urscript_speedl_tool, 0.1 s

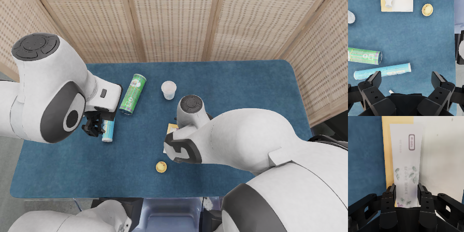R 49 851 241, 0 100 0, -18 0 -98, 34. L -221 559 208, -2 100 0, -17 0 -99, 85. Camera 878, -1 93 36, 100 1 0

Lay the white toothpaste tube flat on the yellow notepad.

speedl(in_tool([-0.003, -0.001, -0.005, 0.00, 0.00, 0.00]), a=5) # right
rq_move(105) # right
speedl(in_tool([-0.084, -0.008, 0.026, 0.00, 0.00, -0.15]), a=5) # left
rq_move(120) # left
